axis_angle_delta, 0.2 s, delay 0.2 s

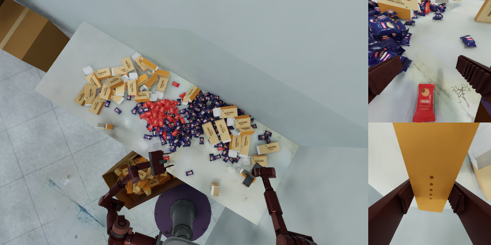R 483 -327 86, -20 -24 -95, 93 -36 -11, 40. L 434 246 64, 37 -73 -58, -89 -45 -1, 82. Camera 585 188 1441, 10 3 -99, 29 -96 0

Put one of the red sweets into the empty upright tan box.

right position: 0.0 0.0 0.0; gripper: 3.8
left position: -1.9 5.9 -0.2; rotation: 0.56 0.82 0.14 2.3
